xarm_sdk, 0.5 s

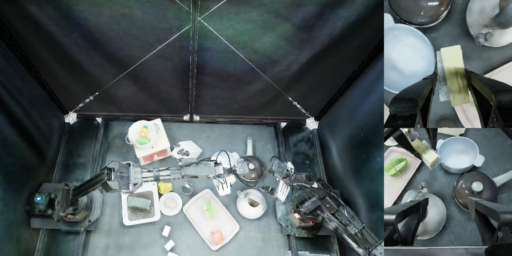R 99 -297 137, 26 66 -70, 91 -42 -6, 59. L 105 -146 99, 10 -37 -92, -97 -23 -2, 35. Camera -222 1 1247, 44 0 -90, 2 -100 2
right.set_servo_cartesian([98.7, -297.3, 136.6, -174.9, -45.0, 61.7])
right.set_gripper_position(850)
left.set_servo_cartesian([105.5, -145.6, 99.4, -179.0, -22.4, -77.1])
left.set_gripper_position(505)

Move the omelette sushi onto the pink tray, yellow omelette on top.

right.set_servo_cartesian([98.6, -297.2, 136.7, -174.9, -45.0, 61.7])
left.set_servo_cartesian([42.8, -144.9, 104.9, -180.1, -23.4, -99.8])
left.set_gripper_position(0)
